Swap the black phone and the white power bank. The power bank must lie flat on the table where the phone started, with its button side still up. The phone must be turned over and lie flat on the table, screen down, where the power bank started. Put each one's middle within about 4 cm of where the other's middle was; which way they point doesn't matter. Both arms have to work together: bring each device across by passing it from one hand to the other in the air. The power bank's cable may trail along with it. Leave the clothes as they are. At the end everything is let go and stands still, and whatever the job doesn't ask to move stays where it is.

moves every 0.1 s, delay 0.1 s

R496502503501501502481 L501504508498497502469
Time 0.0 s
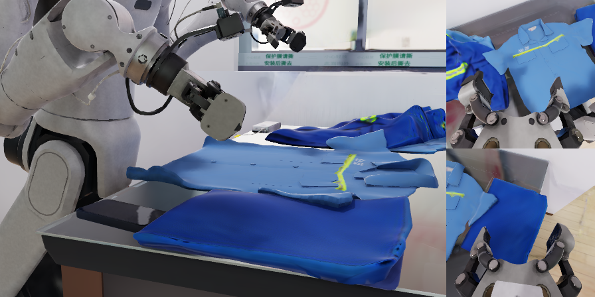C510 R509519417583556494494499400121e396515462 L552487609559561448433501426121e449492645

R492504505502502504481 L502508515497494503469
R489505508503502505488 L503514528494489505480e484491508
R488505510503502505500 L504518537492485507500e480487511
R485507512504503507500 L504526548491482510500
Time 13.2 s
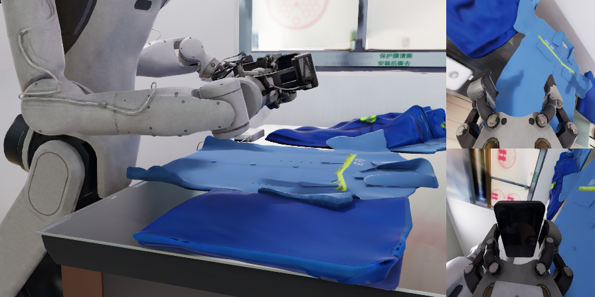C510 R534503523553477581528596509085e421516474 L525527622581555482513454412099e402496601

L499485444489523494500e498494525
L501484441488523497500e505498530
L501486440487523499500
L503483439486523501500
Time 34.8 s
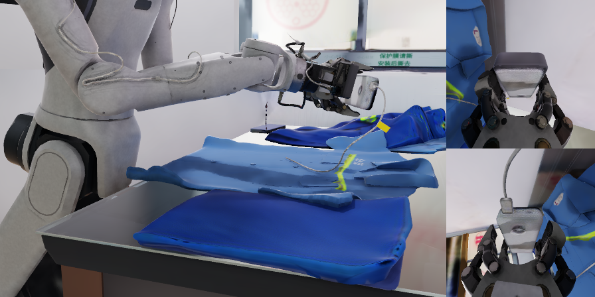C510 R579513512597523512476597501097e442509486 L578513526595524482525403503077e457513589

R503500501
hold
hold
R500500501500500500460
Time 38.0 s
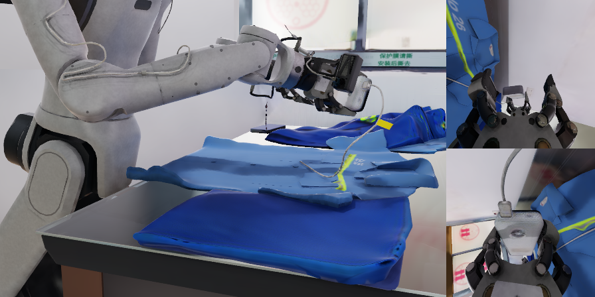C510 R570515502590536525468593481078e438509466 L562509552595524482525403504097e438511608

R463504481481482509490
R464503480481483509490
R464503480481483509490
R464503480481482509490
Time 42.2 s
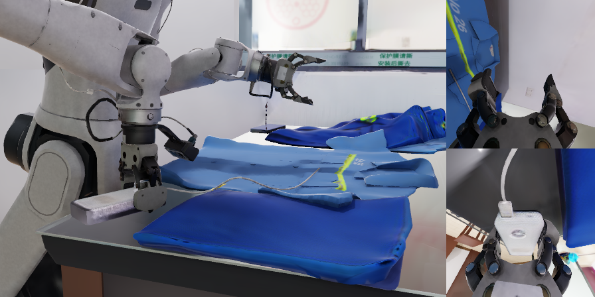C510 R461562458497600496563499423078e410468411 L562509553595524482525403503097e437511608

R499510501499500501490
R499506501
R499502502
hold
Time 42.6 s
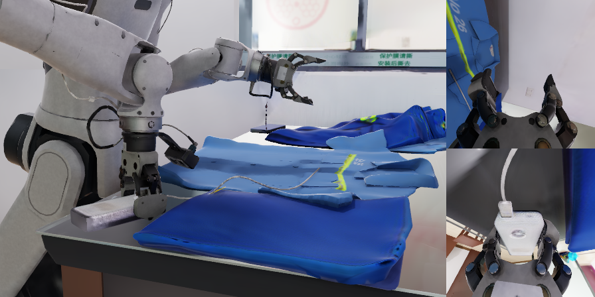C510 R461565458496600495563499423078e411470412 L562509553595524482525403503097e437511608

hold
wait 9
R499501501500500500519
R499501501500500500519
R499501502501499501516
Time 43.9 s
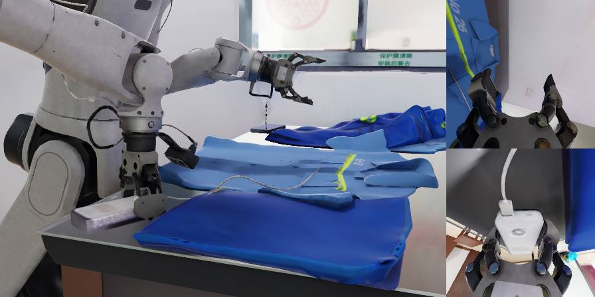C510 R461565458496600495563499423086e411470412 L562509553595524482525403503097e437511608

hold
hold
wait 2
R500493500
R500486500
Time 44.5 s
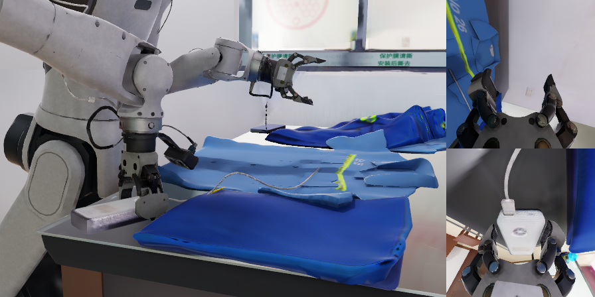C510 R460565458495600496564500423095e411469412 L562509553595524482525403503097e437511608

R501475499
R501468498
R504465491
R505466485
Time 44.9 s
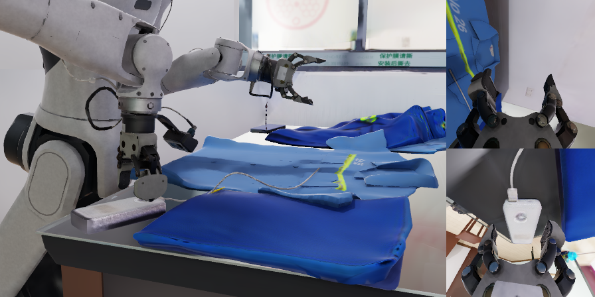C510 R460555458494600496564501423095e409466411 L562509553595524482525403503097e437511608

R505473481
R505479481
R503486485
R503490489
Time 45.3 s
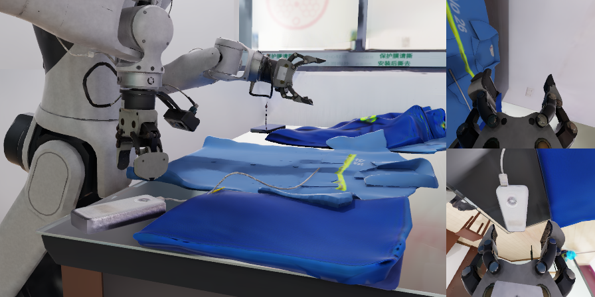C510 R462546452495600496564500423095e405461409 L562509553595524482525403503097e437511608

R501494494
R501497497e501494499
Re501495499
hold
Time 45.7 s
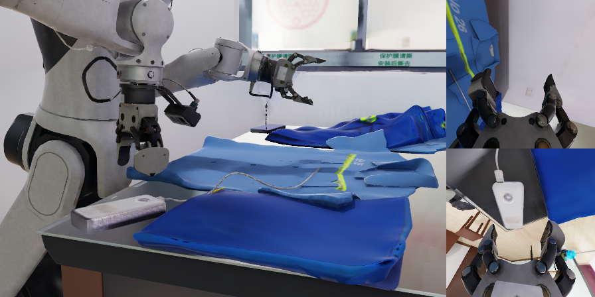C510 R462544450495600496564500423095e404459409 L562509553595524482525403503097e437511608

hold
hold
hold
hold
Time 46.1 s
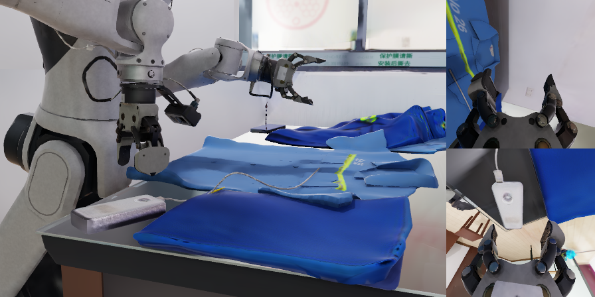C510 R462543450495600496564500423095e404458409 L562509553595524482525403503097e437511608

hold
hold
hold
hold
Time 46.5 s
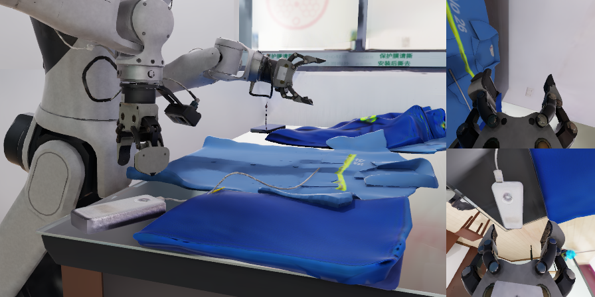C510 R462543450495600496564500423095e404458409 L562509553595524482525403503097e437511608

hold
hold
hold
hold
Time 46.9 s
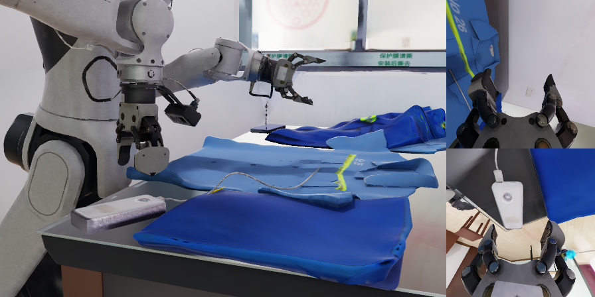C510 R462543450495600496564500423095e404458409 L562509553595524482525403503097e437511608

done
